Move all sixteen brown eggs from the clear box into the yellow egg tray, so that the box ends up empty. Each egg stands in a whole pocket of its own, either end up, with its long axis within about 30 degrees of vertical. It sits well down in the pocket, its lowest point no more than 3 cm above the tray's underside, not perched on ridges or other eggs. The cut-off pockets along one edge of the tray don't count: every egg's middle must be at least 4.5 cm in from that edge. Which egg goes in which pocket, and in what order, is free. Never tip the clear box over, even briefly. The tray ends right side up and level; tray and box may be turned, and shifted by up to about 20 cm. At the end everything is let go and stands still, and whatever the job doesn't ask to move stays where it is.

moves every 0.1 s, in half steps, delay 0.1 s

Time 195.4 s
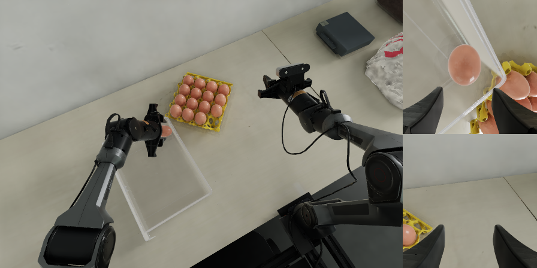C568 R557646365477542588597500526049 L468673329523589539503459591049

L498556514
L497540512
L499522508
L498516504
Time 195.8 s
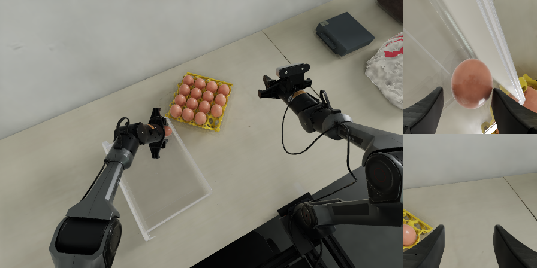C568 R557646365477542588597500526049 L467681330521589540503458591049

L499514502
L499514502
L499512502
L499512502
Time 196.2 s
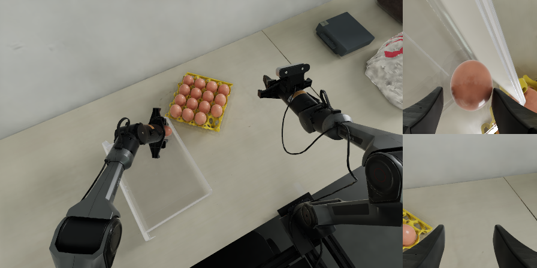C568 R557646365477542588597500526049 L467681331521589541503458591049

L499512502
L499506502
hold
hold
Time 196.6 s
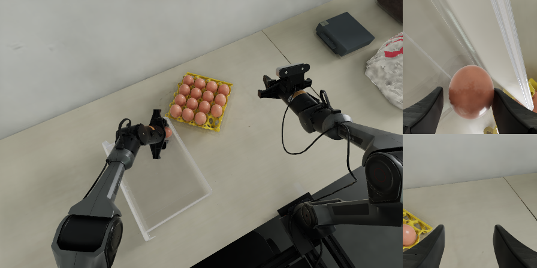C568 R557646365477542588597500526049 L468683330521589540502458591049

hold
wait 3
L499498502500500500488
L499498502500500500488
L500498500500500500494
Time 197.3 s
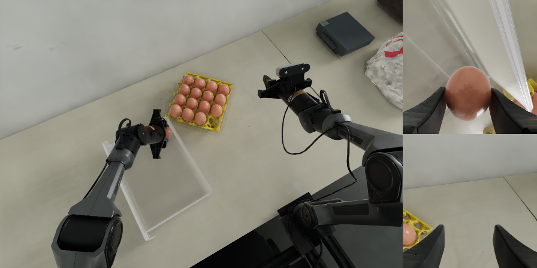C568 R557646365477542588597500526049 L468683331521589540502458591043

L500498500500500500494
L500498500500500500494
L500486500500500500504
L499472502
L509438500502502505500
L517404501506504511500
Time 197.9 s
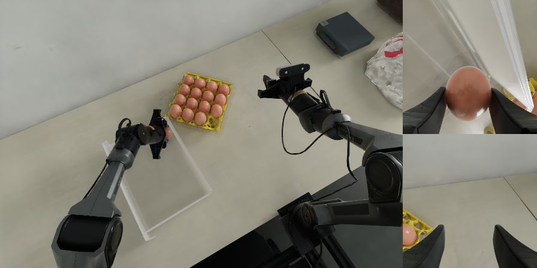C568 R557646365477542588597500526049 L468682330522589540502459591043

L550388501518518543500
L580388499530532570500
L600408497539542592500
L603422496542546602500
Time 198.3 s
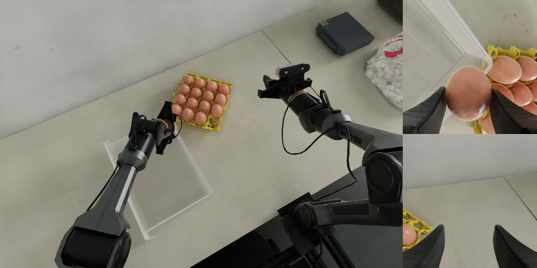C568 R557646365477542588597500526049 L476667330504588547525453585043

L596436497544546606500
L589446496545544610500
L594462496545542610500
L603476496545542610500
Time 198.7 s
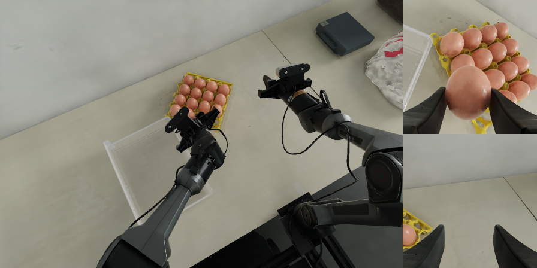C568 R557646365477542588597500526049 L496657330477566571573464558043

L594496496536532586500
L589506498529522561500
L555510501520510533500
L523512502514502517500
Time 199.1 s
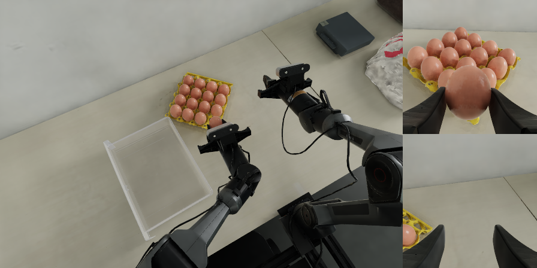C568 R557646365477542588597500526049 L513660329470541586594496535043

L503500503510498507500
L496488505508496501500
L493482506506496501500
L491480505506496501500
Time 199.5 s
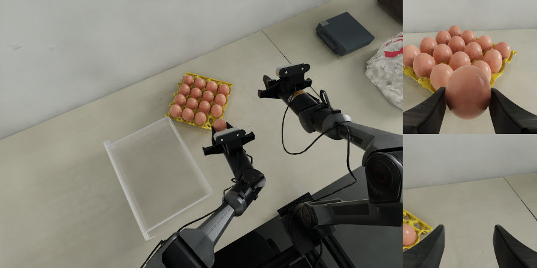C568 R557646365477542588597500526049 L515664329470537588594500533043

L492482503506496501500
L492484503506496501500
L492486503506496501500
L497488503
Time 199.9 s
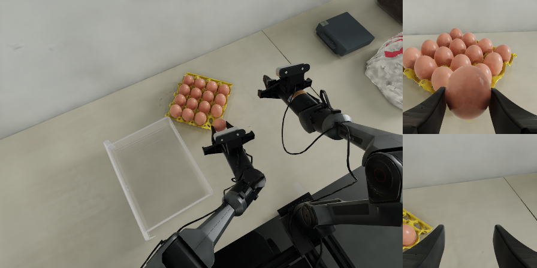C568 R557646365477542588597500526049 L515662329469536588594499534043

L497492501
hold
hold
hold
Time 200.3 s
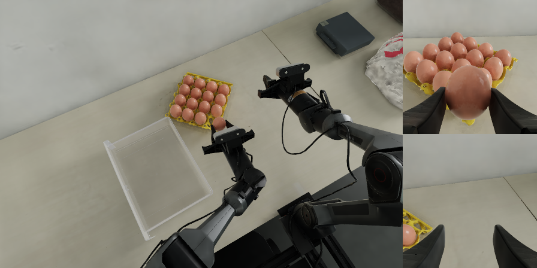C568 R557646365477542588597500526049 L514661329468534588594499535043

hold
L496506509
L493510521
L484522545499496502500
L475536565497492501500
L478554554497494501500
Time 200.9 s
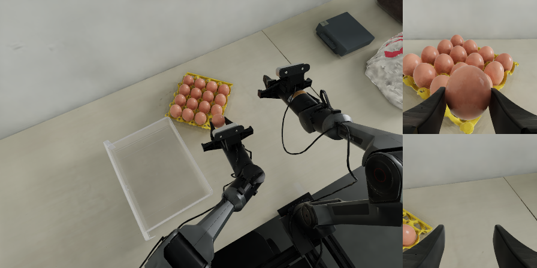C568 R557646365477542588597500526049 L513662334466533588593497536043

L485566533
L496560514
L505546504
L507524503
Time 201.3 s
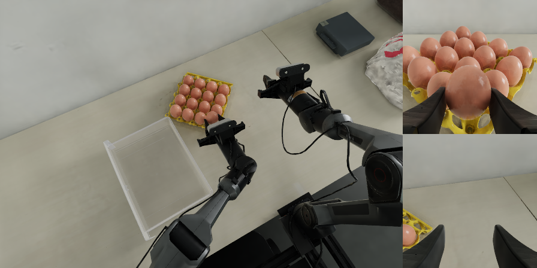C568 R557646365477542588597500526049 L509671339462534586592500540043

L509508504
L509504504
L509504504
L509504504
L510506502
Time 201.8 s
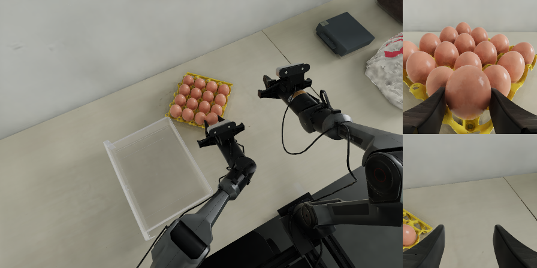C568 R557646365477542588597500526049 L509672339462534586592499540042

L508506501
L504504502
hold
hold
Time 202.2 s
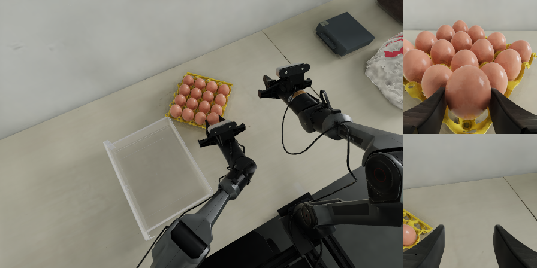C568 R557646365477542588597500526049 L510673339464534587592499539042

hold
hold
L500500500500500500514
L500500500500500500506
hold
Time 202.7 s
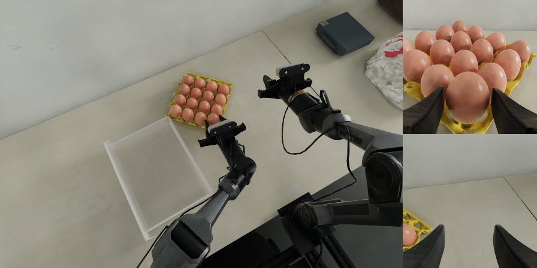C568 R557646365477542588597500526049 L510673339464534587592498539049

hold
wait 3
L500490500
L500478500
L501448494
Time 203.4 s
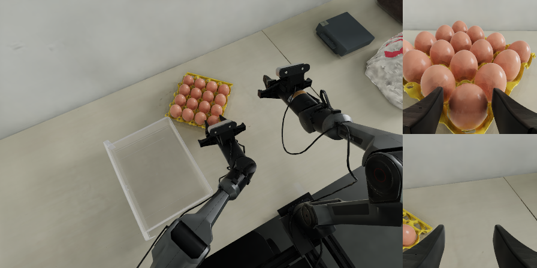C568 R557646365477542588597500526049 L510673340464534587592499539049

L503418488
L513402457
L524402427
L531424413
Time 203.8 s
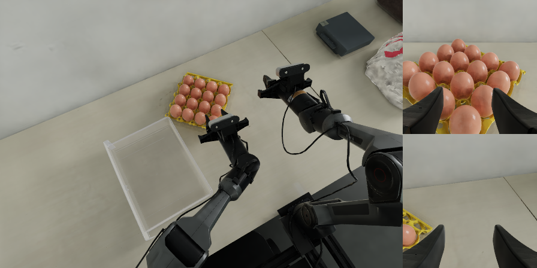C568 R557646365477542588597500526049 L511659337465533588593498538049

L532442414
L520466432
L509482451
L497494472
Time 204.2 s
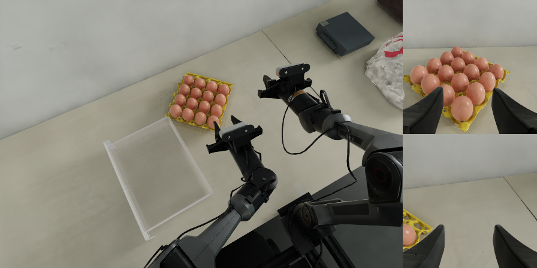C568 R557646365477542588597500526049 L517649326466533588593498537049

L494500484
L492502488
L493504490
L493504490
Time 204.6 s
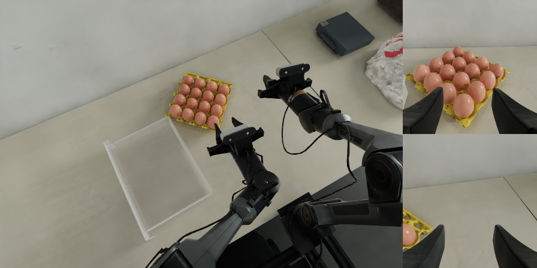C568 R557646365477542588597500526049 L517648324466533588593498537049

L495502491
L497502492
L499500493
hold
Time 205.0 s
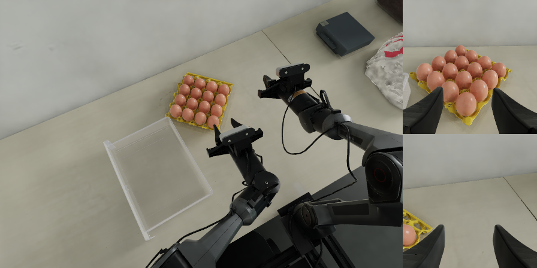C568 R557646365477542588597500526049 L517648323464534587592499538049

hold
hold
hold
hold
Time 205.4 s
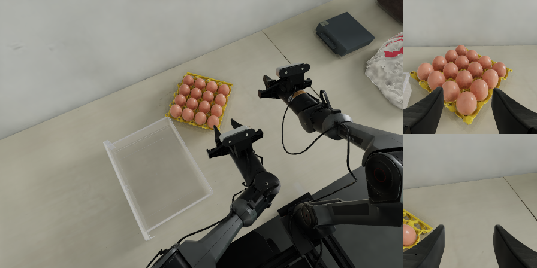C568 R557646365477542588597500526049 L517648323464534587592499538049

hold
hold
hold
hold
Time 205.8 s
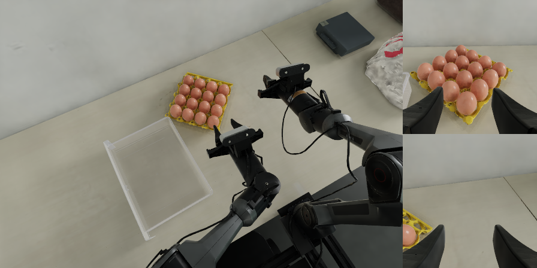C568 R557646365477542588597500526049 L517648323464534587592499538049

hold
hold
hold
hold
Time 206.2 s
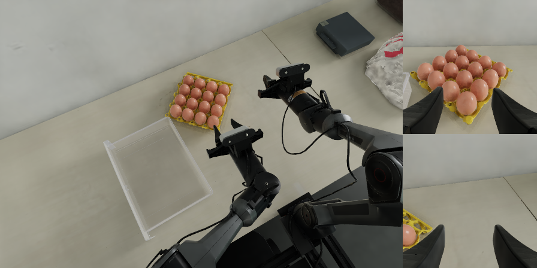C568 R557646365477542588597500526049 L517648323464534587592499538049

hold
